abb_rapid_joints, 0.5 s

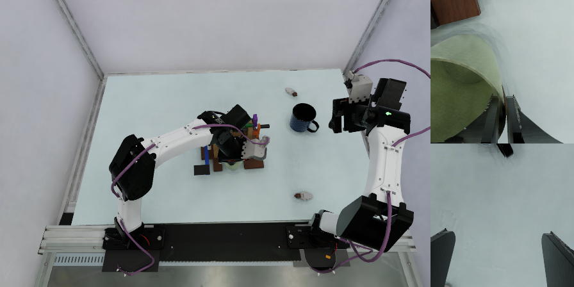R joints -21 73 74 -51 -21 -23, 309 -375 230, 69 12 -71, 17 -99 0, 62. L joints -51 110 89 -51 18 47, 238 -33 100, -6 -43 -90, -98 18 -2, 4. Camera -185 7 961, 50 2 -87, 0 -100 -3
T_ROB_R: MoveAbsJ [-20.9,73.3,73.8,-50.9,-20.9,-23.1], vmax, fine, tool0;
T_ROB_R: g_MoveTo 61.5;
T_ROB_L: MoveAbsJ [-50.7,110.1,89.5,-51.4,17.9,46.9], vmax, fine, tool0;
T_ROB_L: g_MoveTo 3.7;

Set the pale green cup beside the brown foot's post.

T_ROB_R: g_MoveTo 61.6;
T_ROB_L: MoveAbsJ [-50.5,112.1,89.2,-50.2,16.8,47.2], vmax, fine, tool0;
T_ROB_L: g_MoveTo 0.0;
